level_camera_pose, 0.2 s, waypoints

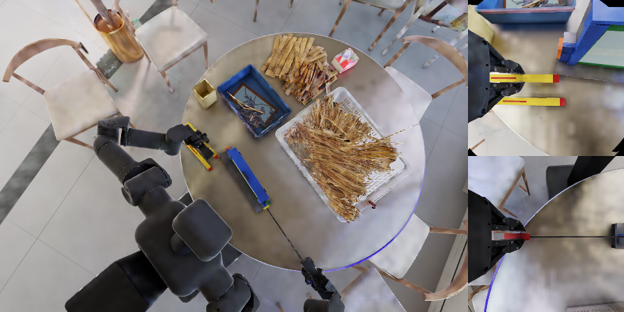R 355 1377 -271, -9 99 13, 83 0 56, 20. L -163 1397 361, 16 98 10, -74 19 -64, 21. Camera 1450, 0 98 20, 100 0 0
R589844182491599513583500556020 L459849340516598510426519436021

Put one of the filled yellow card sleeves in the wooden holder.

R589844182491599513583500556012 L459851339527595518432532434000
